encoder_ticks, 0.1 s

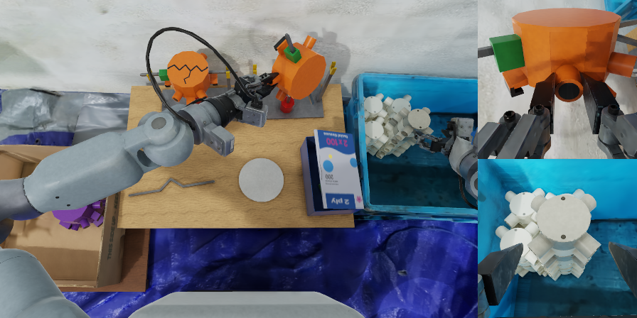R joints 9 0 -76 96 91 -11 6, 484 -522 294, 67 0 -74, -1 -100 0, 78. L joints 2 -41 47 -116 4 21 14, 530 -71 508, 61 -72 -33, -44 4 -90, 23. Camera 143 1 1184, 28 1 -96, 0 -100 -2
2149,2045,1179,3144,3082,1920,2113,78,2071,1578,2580,729,2097,2292,2210,23

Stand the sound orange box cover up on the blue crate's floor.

2149,2045,1179,3144,3082,1920,2113,79,2007,1608,2612,724,2179,2219,2277,0
